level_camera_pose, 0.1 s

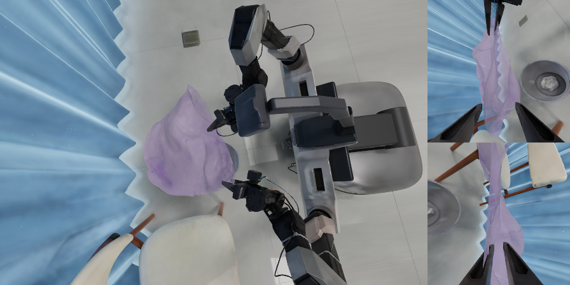R -12 757 172, -76 49 -43, -48 -87 -13, 14. L 55 745 -28, -71 64 29, 68 72 9, 49. Camera 1298, 0 99 15, 100 0 0
R497689293424549457452413487014 L514686243429564529568572509049

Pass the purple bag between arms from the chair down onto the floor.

R497689293424549457452413487000 L513686243428563528568573511050
